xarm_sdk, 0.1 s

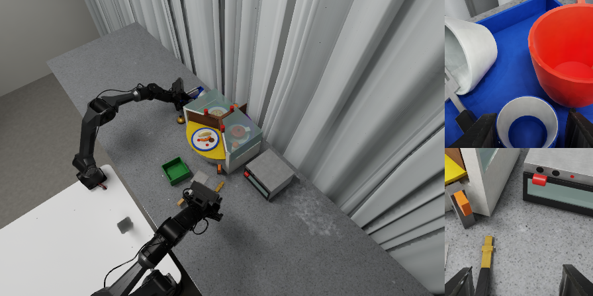R 307 -229 207, 77 24 -59, 30 -96 -1, 49. L 580 306 41, 71 -42 -56, -53 -85 -3, 43. Camera 111 -516 1065, 34 41 -84, 77 -64 0
right.set_servo_cartesian([307.3, -228.5, 206.7, -179.2, -53.6, 16.5])
right.set_gripper_position(415)
left.set_servo_cartesian([579.6, 306.0, 40.8, -176.7, -55.6, -34.9])
left.set_gripper_position(364)

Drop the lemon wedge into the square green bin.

right.set_servo_cartesian([307.3, -228.7, 206.7, -179.1, -53.6, 16.4])
right.set_gripper_position(423)
left.set_servo_cartesian([575.1, 311.2, 64.3, -176.5, -55.6, -34.2])
left.set_gripper_position(360)
